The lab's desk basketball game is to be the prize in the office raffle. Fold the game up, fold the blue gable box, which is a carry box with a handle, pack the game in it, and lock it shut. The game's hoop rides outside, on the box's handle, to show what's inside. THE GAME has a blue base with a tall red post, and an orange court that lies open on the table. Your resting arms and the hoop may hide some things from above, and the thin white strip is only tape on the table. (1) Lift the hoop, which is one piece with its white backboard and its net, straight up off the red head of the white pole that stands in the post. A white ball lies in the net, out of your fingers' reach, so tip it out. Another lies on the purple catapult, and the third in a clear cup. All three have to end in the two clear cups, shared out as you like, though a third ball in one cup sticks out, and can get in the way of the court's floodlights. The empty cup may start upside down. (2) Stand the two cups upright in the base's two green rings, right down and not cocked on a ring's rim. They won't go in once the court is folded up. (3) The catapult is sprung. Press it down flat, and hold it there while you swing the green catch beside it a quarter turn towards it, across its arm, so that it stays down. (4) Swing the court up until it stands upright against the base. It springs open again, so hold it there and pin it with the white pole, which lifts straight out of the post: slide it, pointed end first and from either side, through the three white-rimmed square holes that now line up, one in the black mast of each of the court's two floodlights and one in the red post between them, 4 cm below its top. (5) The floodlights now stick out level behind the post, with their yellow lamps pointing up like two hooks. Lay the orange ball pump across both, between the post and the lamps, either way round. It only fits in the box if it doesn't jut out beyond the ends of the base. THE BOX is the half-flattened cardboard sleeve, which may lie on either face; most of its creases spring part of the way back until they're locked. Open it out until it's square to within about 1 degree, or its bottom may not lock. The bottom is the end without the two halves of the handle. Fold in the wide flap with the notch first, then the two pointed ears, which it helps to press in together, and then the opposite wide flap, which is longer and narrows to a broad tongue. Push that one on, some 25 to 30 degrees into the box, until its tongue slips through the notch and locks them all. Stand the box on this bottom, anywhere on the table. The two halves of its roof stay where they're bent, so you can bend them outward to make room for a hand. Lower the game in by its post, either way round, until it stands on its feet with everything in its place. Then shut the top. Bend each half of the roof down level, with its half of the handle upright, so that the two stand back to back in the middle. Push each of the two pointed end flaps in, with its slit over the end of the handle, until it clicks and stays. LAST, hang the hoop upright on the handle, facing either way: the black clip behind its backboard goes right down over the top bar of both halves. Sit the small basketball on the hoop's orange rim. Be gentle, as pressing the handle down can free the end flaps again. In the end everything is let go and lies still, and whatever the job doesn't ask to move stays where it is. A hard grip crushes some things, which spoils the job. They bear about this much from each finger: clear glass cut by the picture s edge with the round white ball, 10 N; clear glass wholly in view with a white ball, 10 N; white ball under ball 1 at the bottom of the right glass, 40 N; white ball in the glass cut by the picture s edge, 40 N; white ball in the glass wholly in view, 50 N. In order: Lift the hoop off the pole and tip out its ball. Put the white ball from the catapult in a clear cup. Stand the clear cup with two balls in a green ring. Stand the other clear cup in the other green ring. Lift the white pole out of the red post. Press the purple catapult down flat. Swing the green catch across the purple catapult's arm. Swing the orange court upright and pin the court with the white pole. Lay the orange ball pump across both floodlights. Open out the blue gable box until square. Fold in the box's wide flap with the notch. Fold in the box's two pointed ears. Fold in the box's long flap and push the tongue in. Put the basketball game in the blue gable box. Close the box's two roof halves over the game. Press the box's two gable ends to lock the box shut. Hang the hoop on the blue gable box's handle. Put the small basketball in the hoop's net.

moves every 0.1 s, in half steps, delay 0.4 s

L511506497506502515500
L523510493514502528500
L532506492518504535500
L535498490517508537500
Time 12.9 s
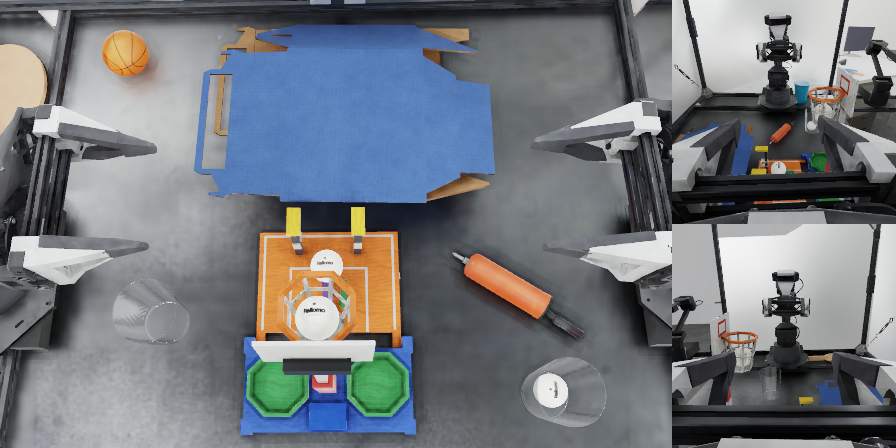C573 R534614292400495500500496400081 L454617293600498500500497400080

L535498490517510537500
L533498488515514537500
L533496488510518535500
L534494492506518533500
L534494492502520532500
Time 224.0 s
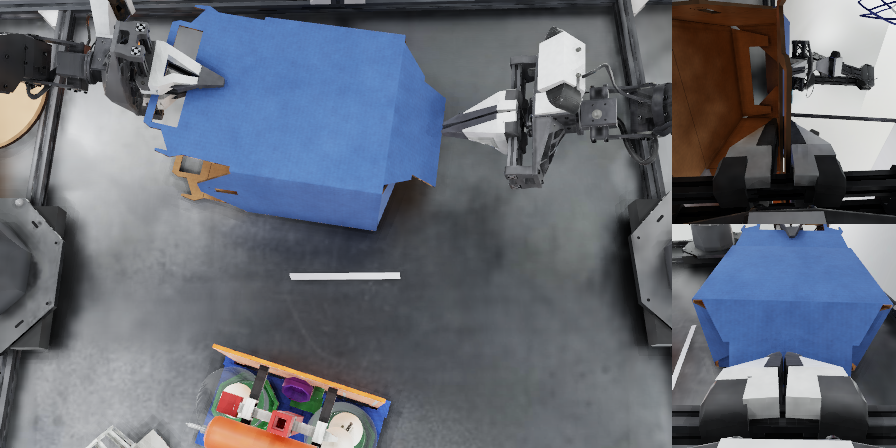C573 R524668333409541512486499401000 L457661345599514493514401499002

hold
R497500497 L498500493
R499500491 L498500487
R498500487 L497500484
R497502482 L496500480
R497506476 L497500478
R499506479 L499498479
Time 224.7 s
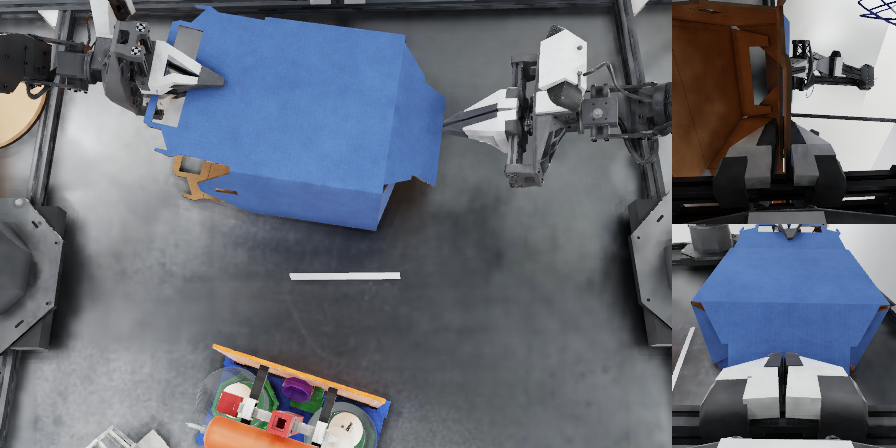C573 R524667334409540513485499401000 L457661345599514493514401500002

R499506483 L497500482
R503506490 L499500483
R504506489 L499498483
R503508490 L499500483
R503506490 L499500485
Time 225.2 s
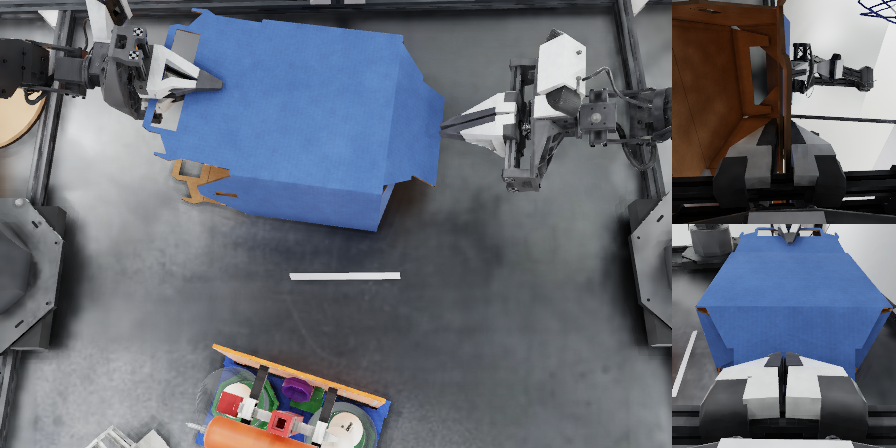C573 R523666332409539514485499401000 L457662344599513494513401499002

R501504492 L500498487
R501504492 L501500490
R501502496 L502498494
hold
hold
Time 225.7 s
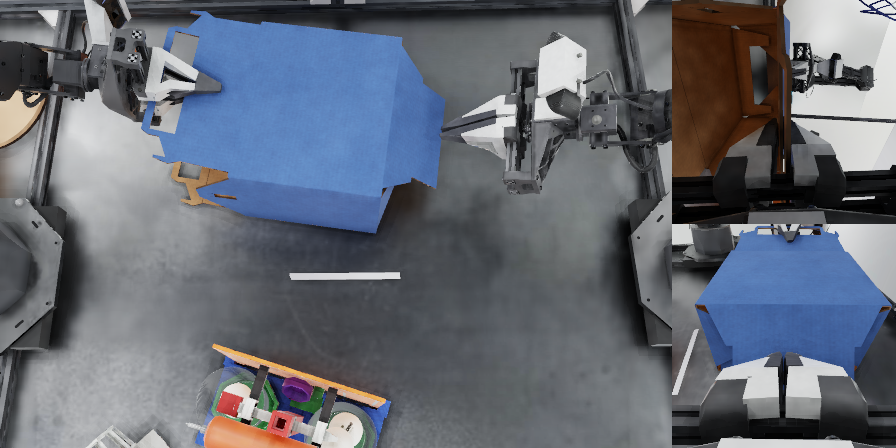C573 R524667331409540513485499401000 L456662343599513494513401499002

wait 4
L499502502
L500506500
L499506502
L499506502
L501504498
L499506496
L497504495
L496506494
L497504495
L499504497
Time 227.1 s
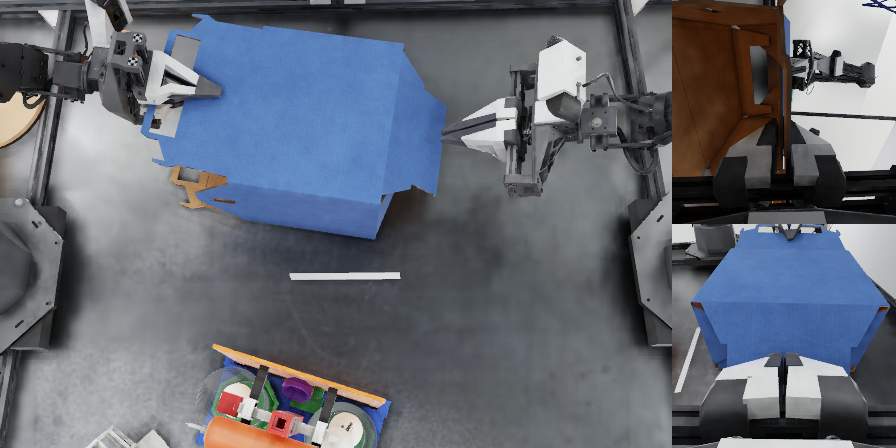C573 R524667331409540513486499401000 L457662342599514493514401499002

L498504499
L499504497
L499504497
hold
hold
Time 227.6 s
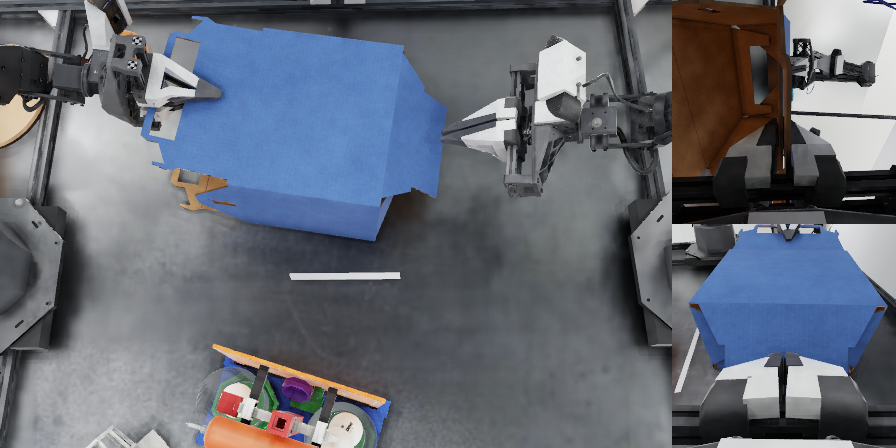C573 R524667331409540513486499401000 L457662341599513493513401499002

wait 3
L497504501
L500508500
L500510500
L500512500
L498512499
L498510499
L498510499
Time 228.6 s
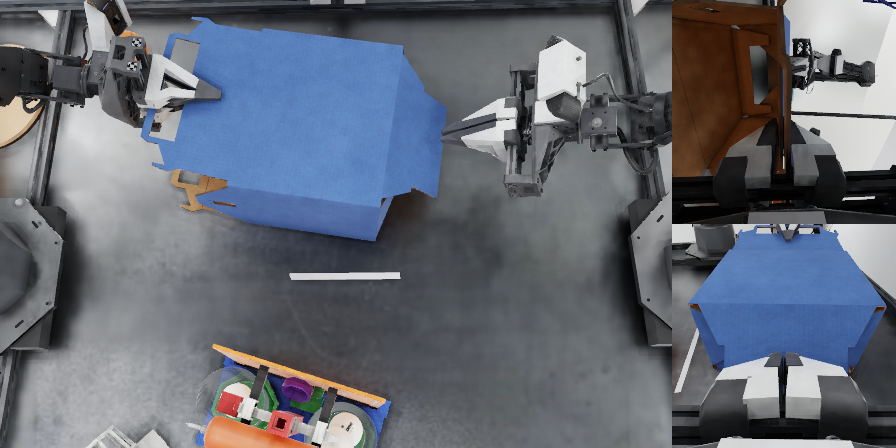C573 R524667331409540513486499401000 L457662341599513493513401498002

L499510496
L498510493
L498510493
L497510495
L497508495
L499502496
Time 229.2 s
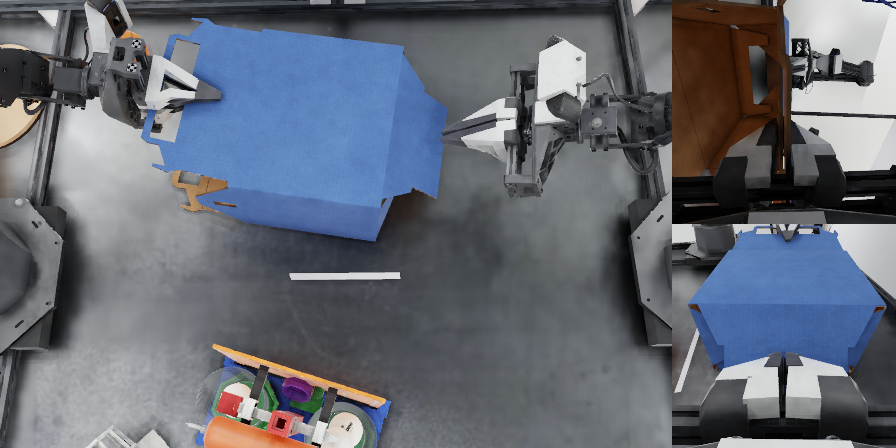C573 R524667330409540513486499401000 L457662341599512493512401498002

L499494497
L499496497
hold
hold
hold
hold
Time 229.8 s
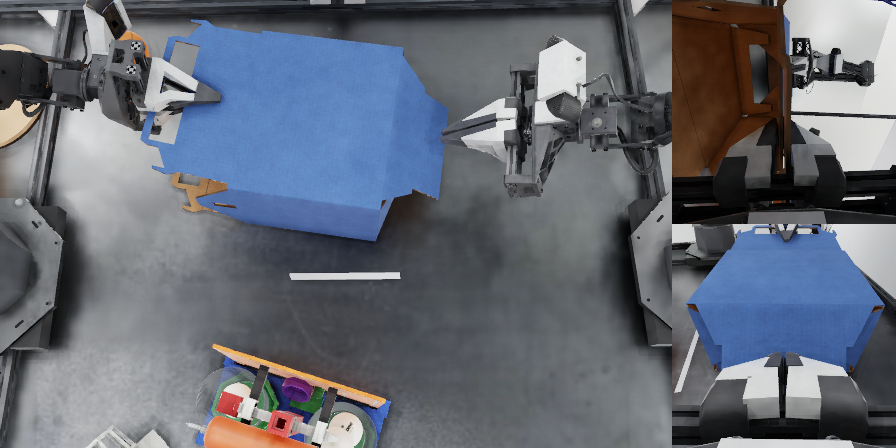C573 R524667330409540513486499401000 L456662340599513494513401498002

hold
hold
R490520499
R480540498
R470544496
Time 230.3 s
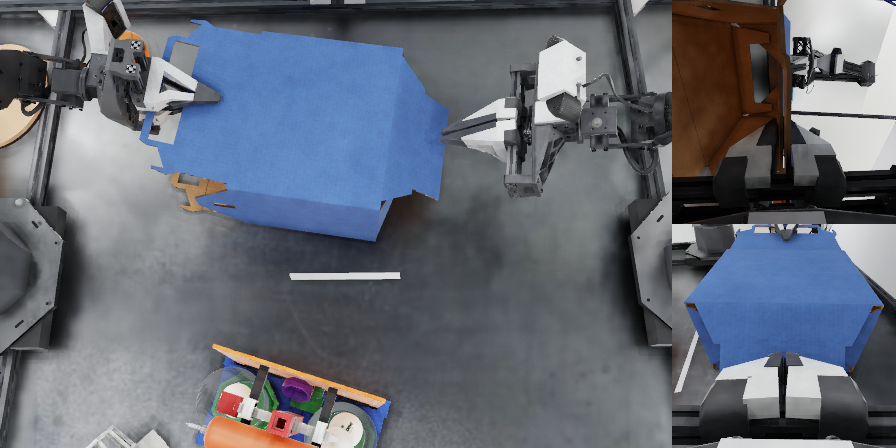C573 R524667330409540513486499401000 L456662340599513493513401499002

R462538500
R456528505
R454524506
R454516506
R454512504
R456506505
